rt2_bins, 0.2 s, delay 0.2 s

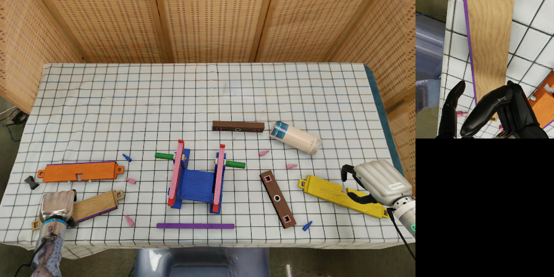R 330 -394 202, -9 49 -87, 98 20 1, 28, tips -22 99 109, -40 124 135, -40 85 90, -52 87 72, -66 87 59. L 273 400 46, -8 -21 -97, 93 33 -15, 71, tips 21 85 124, 38 143 139, 33 85 81, 45 87 64, 61 89 53. Camera 204 -32 850, 37 1 -93, 1 -100 -1

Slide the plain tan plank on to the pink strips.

0 128 128 128 128 128 128 172 128 128 128 128 128 128 128 128 128 128 128 128 128 128 128 128 127 121 128 128 128 64 128 128 128 128 128 128 128 128 128 128 128 128 128 128 128
